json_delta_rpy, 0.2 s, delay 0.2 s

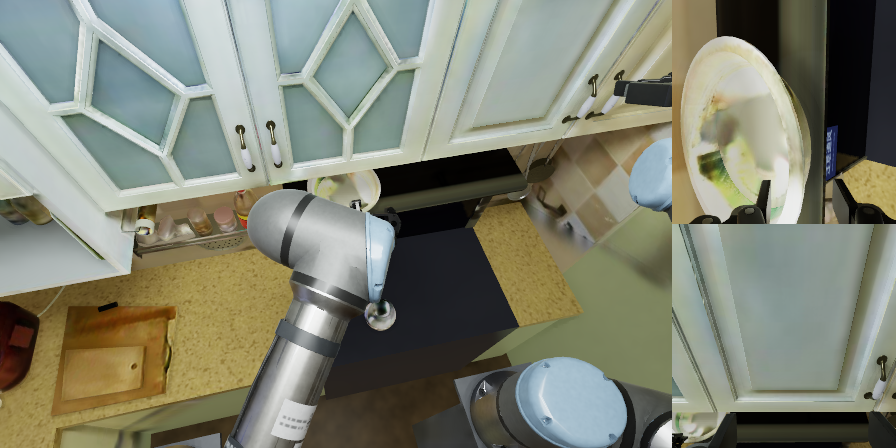R 377 -526 1195, 84 2 -55, 1 -100 -1, 88. L 614 -158 583, 70 0 -71, -71 -1 -70, 45. Camera -2 26 1561, 52 -11 -85, -20 -98 0

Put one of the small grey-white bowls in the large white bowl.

{"left": {"position": {"x": -4.4, "y": 22.7, "z": 6.5}, "rotation": {"roll": -1.2, "pitch": 5.8, "yaw": -3.0}, "grip": 0.51}}
